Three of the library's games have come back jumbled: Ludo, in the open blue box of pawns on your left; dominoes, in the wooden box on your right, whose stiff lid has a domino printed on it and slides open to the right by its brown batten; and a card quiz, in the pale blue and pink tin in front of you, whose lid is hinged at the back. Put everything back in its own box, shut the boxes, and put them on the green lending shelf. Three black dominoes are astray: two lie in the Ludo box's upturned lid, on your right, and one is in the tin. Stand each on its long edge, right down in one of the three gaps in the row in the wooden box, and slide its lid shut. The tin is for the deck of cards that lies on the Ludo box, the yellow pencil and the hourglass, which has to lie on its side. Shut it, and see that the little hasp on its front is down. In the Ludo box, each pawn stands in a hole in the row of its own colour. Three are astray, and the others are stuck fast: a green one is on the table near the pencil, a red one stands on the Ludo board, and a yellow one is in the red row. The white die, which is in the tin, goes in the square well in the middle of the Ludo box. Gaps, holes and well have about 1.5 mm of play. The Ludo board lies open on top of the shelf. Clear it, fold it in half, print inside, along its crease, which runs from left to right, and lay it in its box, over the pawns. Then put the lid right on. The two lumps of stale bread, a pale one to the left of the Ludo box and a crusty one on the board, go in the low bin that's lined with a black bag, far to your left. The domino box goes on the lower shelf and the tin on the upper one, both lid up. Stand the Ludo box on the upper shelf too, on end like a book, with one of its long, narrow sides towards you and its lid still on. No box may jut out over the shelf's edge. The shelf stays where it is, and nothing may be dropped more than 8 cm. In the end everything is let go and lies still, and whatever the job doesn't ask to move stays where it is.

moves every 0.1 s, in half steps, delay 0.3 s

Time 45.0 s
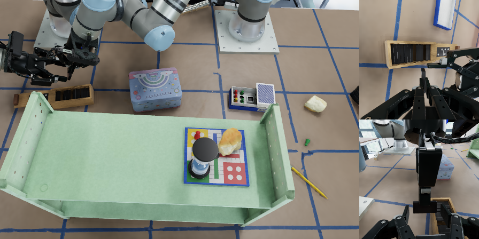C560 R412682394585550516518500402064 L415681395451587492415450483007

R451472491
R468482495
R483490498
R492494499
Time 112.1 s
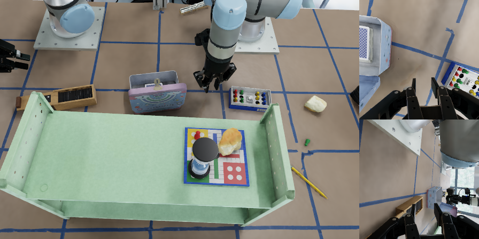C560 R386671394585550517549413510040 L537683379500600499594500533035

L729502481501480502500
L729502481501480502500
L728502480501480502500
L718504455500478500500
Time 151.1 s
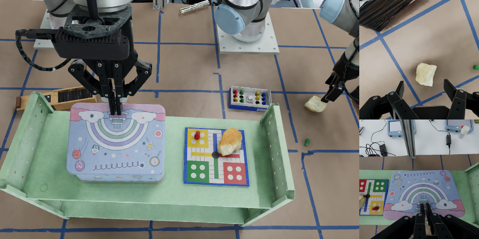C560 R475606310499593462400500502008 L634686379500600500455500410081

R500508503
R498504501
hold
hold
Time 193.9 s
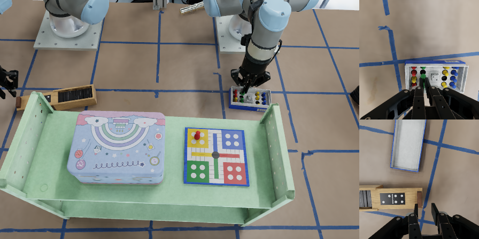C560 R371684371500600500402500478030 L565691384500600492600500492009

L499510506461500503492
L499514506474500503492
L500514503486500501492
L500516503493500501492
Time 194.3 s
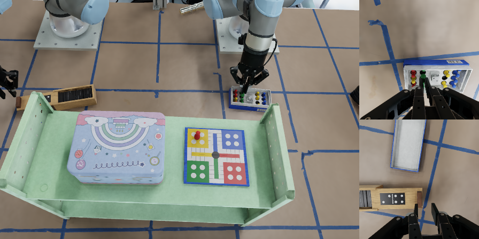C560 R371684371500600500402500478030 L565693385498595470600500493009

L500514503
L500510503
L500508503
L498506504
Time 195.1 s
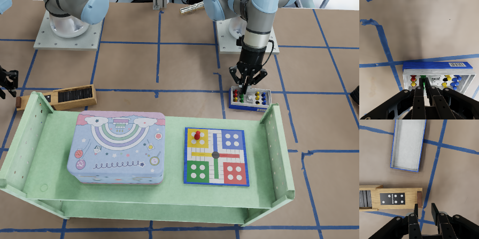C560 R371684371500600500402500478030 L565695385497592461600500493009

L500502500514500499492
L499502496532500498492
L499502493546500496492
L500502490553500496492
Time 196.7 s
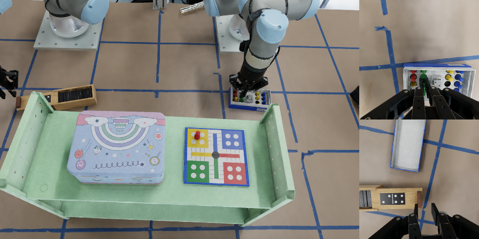C560 R371684371500600500402500478030 L565696384500600501600500493010

hold
hold
hold
hold
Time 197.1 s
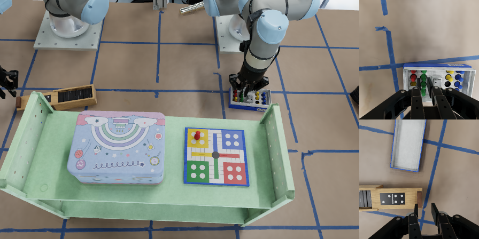C560 R371684371500600500402500478030 L565696384500600501600500493018

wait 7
L500480500
L500462500
L488458489500502516495
L480458478501502533495
L473472473501502543495
L470482470501502546490
L475490476501500536500
L483494483500500523500
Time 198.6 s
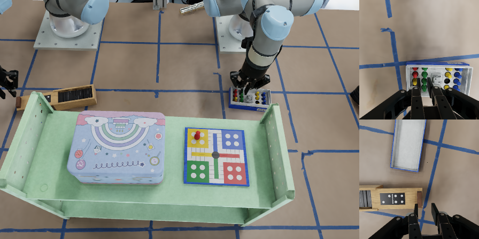C560 R371684371500600500402500478030 L564692384495600501600505492016

L491498489500500513500
L495498494501500507504
L499500496501500504505
L500500497501500502505
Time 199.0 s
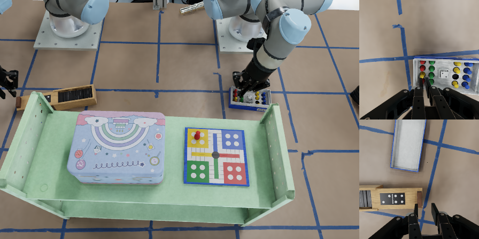C560 R371684371500600500402500478030 L561691381480598502598520492009

L502500499500500500505
hold
hold
hold
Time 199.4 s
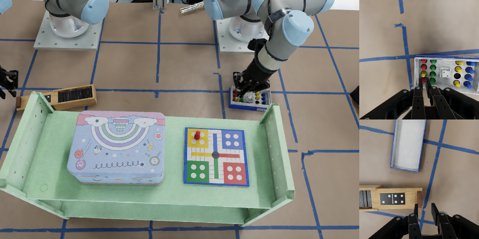C560 R371684371500600500402500478030 L560690380477597502597523492012

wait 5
L493516501
L490532500
L488542502
L488546502
L491540502
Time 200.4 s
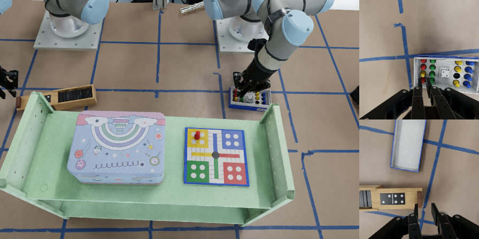C560 R371684371500600500402500478030 L560691380478598502597522492013

L493530501
L496520501
L497512500
L497508500
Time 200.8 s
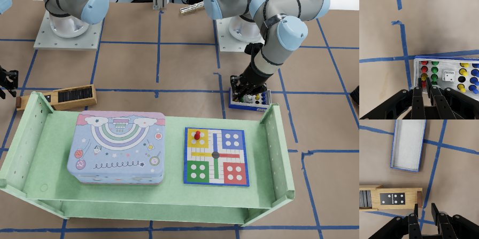C560 R371684371500600500402500478030 L559696380478598502597522492013

L497504500
L498502501501500502488
L498502501501500502488
L498502501501500502488
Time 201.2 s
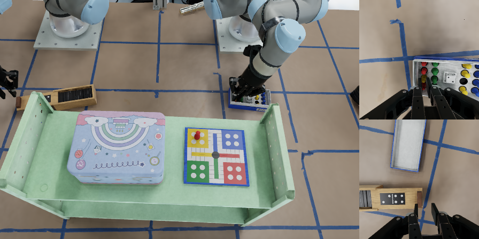C560 R371684371500600500402500478030 L559697380478598502597522492013

hold
L500500500500500500492
L500500500500500500492
L501500502500500500492
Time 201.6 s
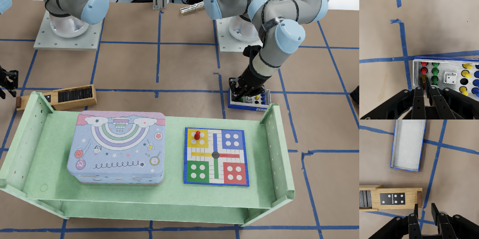C560 R371684371500600500402500478030 L558698380478597502597522492009

L500500500
hold
L500498500
hold
L500476500
L500454500
L529438497
L557428495
L592442490
L618458490
L615474489
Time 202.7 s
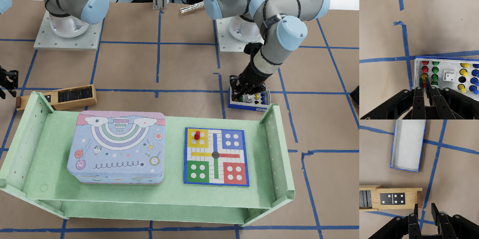C560 R371684371500600500402500478030 L559694381477597502597523492009

L606484491
L575490494
L550494495
L529496497
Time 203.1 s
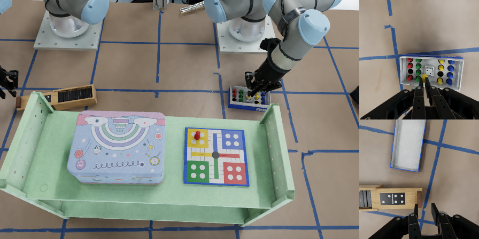C560 R371684371500600500402500478030 L571689379477597502597523492009

L514498499
L507498499
L504498499
L504498499
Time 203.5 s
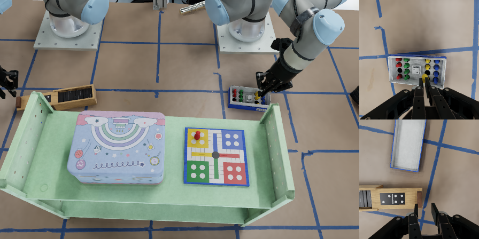C560 R371684371500600500402500478030 L578688379477597502597523492009

L502498499
hold
hold
hold
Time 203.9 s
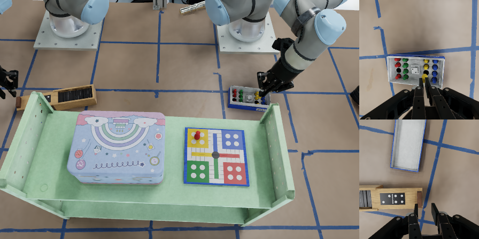C560 R371684371500600500402500478030 L579688379477597502597523492009

L499514498488502502492
L499528498478502505492
L498530501459504507492
L498528504447502507492
L498522507441502507492
L499516508438500506492
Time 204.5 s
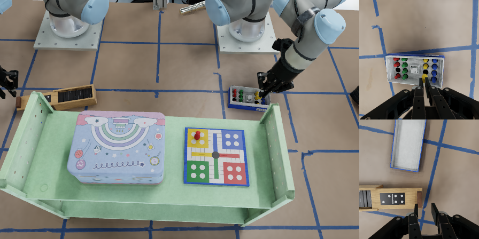C560 R371684371500600500402500478030 L579689378477597498597523491009

L498516507453500505492
L499516506468500502492
L500516503480500501492
L498516501490500500492
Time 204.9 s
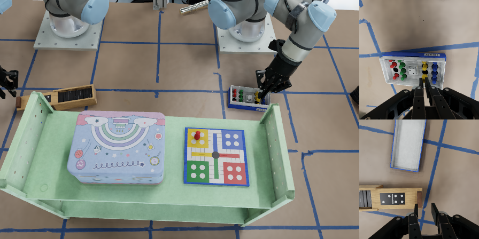C560 R371684371500600500402500478030 L579692379473593476596523485009

L498514501
L498510501
L498508504
L498506504
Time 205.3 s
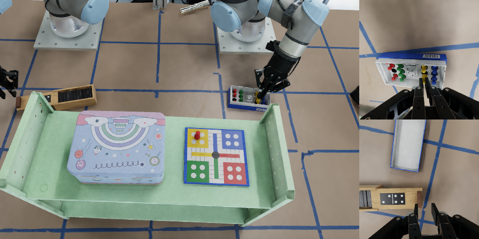C560 R371684371500600500402500478030 L579694379473590466596522482009

L499504506
L498504507
L499502506
L499502506
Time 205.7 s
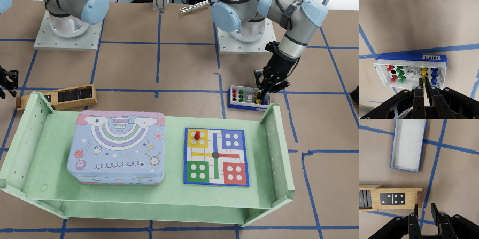C560 R371684371500600500402500478030 L579695380473590466596522482009

L498502501514500499492
L497502497529500497492
L498502494541500493492
L498502491549500491492
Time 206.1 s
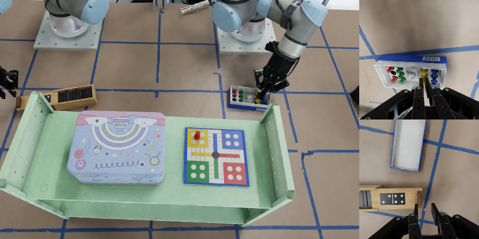C560 R371684371500600500402500478030 L579695380473590466596522482009

L495504491553498483492
L495504491555498476492
L495504494541498474492
L495504497527498473492
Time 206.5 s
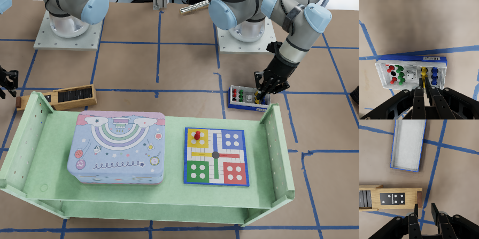C560 R371684371500600500402500478030 L579695380475595480596523485009

L496502498515500480492
L497502500507500487492
L498502501504500492514
L498502501502500496509
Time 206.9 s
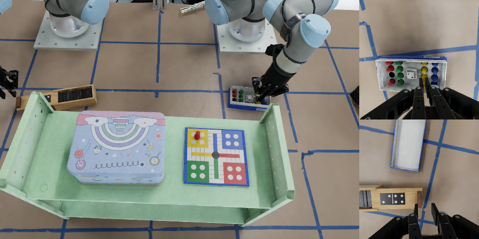C560 R371684371500600500402500478030 L578696379484599497598515490009

L500502500500500497509
L500502500500500500509
L500502500500500500506
hold
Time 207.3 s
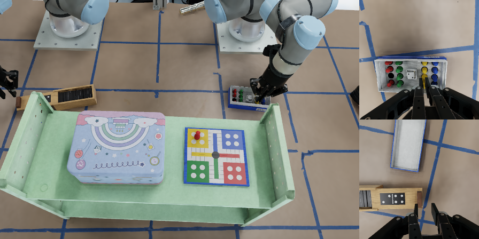C560 R371684371500600500402500478030 L578696379489599499599511490010

hold
hold
hold
hold
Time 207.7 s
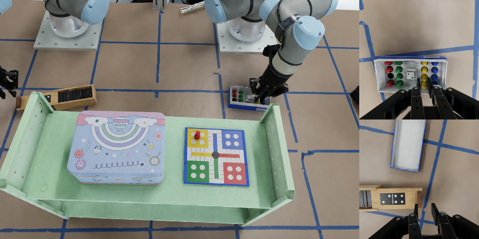C560 R371684371500600500402500478030 L578696379489599499599511490018

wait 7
L502472499500500500509
L503444497500500500509
L480408472500500500509
L457382447499500498509
L431362424
L415350407
L403340399
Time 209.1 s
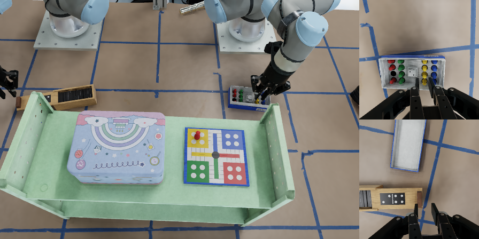C560 R371684371500600500402500478030 L578691378489599500599511490025

L398336393500500497500
L393334391
L392336389
L392336389
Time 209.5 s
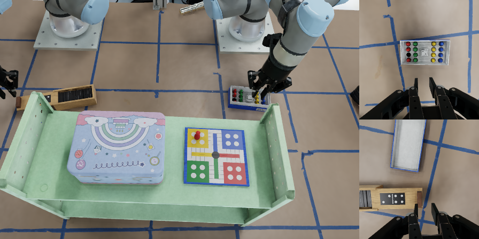C560 R371684371500600500402500478030 L569674368489599500599511490027

L392336389500498497500
L392334389
L391334390
L388338387500500497500
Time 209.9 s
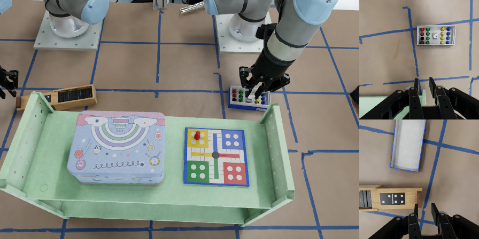C560 R371684371500600500402500478030 L556654354490600500599510490027

L387340386
L379362376
L370384368500500497500
L368430365
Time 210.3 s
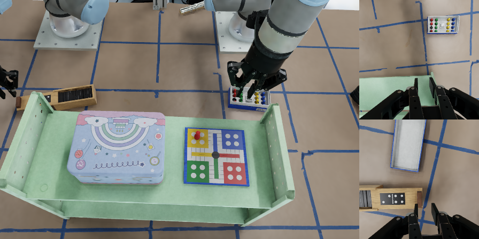C560 R371684371500600500402500478030 L543634341491600500599509491027

L366470364
L383500381
L401516400500500497500
L432516432
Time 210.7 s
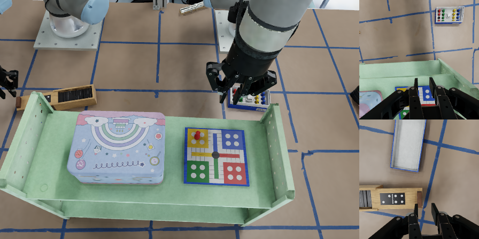C560 R371684371500600500402500478030 L528620325492600500599508490027

L458512457
L475508476
L487504487
L495502494
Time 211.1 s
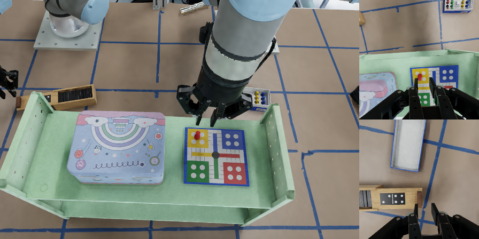C560 R371684371500600500402500478030 L516620313493600500599507491027

L497502497
hold
hold
hold
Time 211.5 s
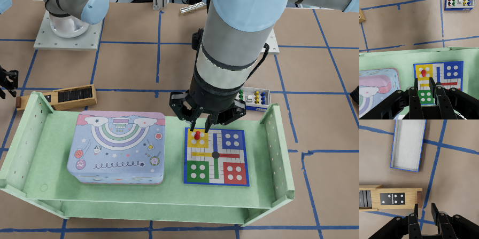C560 R371684371500600500402500478030 L514621310493600500599507490027

hold
L503516500
L503534500
L503542500
L501544502
L501536502
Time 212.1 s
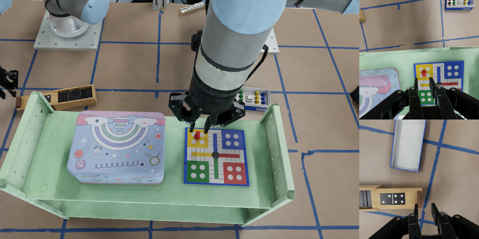C560 R371684371500600500402500478030 L514622310494600501599507491027

L500526500
L500516500
L500508500
L500502500501500502474
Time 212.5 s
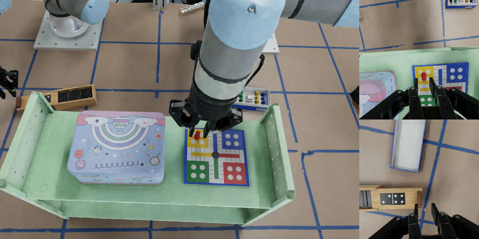C560 R371684371500600500402500478030 L514627310494600501599507491027

L500500500501500502474
L500498500501500502474
hold
L500498500500500500484
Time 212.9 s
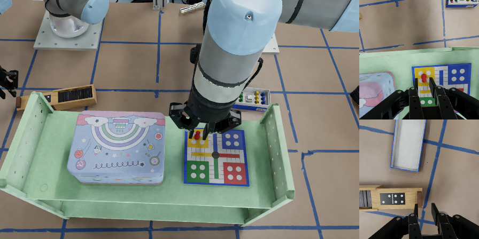C560 R371684371500600500402500478030 L514629310493600501599507491027

L500500500500500500492
L500500500500500500492
L500502500500500500492
hold
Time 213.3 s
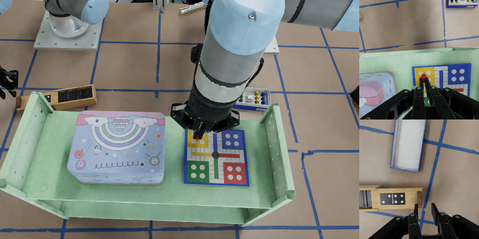C560 R371684371500600500402500478030 L514629310493600501599507491009

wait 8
L503478507
L509458514
L534460555
L559464591
L579500626
L594534648
L595572652
L594600651
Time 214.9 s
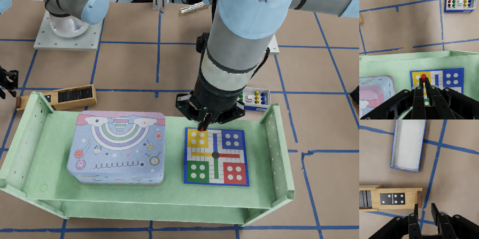C560 R371684371500600500402500478030 L517625316493600501599507491009

L590622646
L586636641
L585644640
L584648638
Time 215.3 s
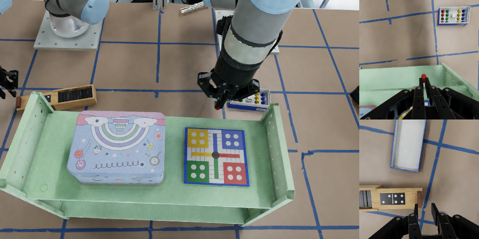C560 R371684371500600500402500478030 L529632333493600501599507491009

L582648637
L582650637
L583650634
L583650634
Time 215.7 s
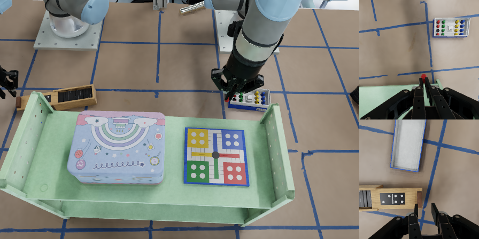C560 R371684371500600500402500478030 L539650350493600501599507491009

L578642628
L574636623
L557620596
L541604570
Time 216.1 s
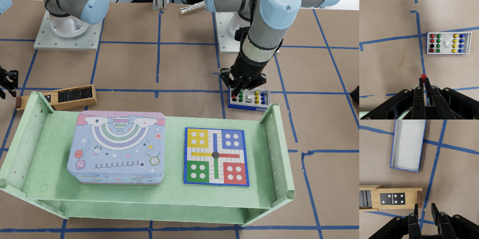C560 R371684371500600500402500478030 L550668366493600501599507491009

L524574542
L513546523
L506526511
L504512505
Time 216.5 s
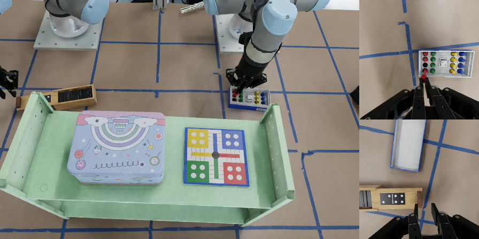C560 R371684371500600500402500478030 L557683378493600501599507491009

L501504502
hold
hold
hold
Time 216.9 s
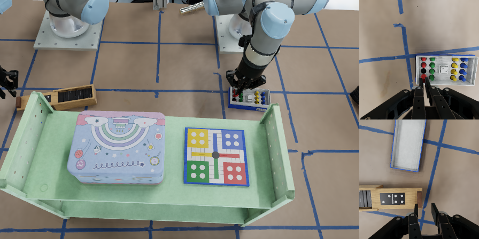C560 R371684371500600500402500478030 L558688380493600501599507491009

L500516503495500509492
L501530504488500517492
L501532507474500519492
L501528507461500516492
L501520507450500512492
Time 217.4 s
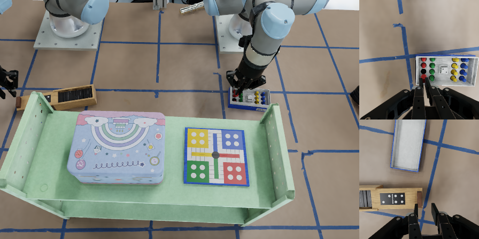C560 R371684371500600500402500478030 L558688380492600501599508491009

L501514507445500508492
L501510507444500507492
L501506507445500506492
L501508504458500503492
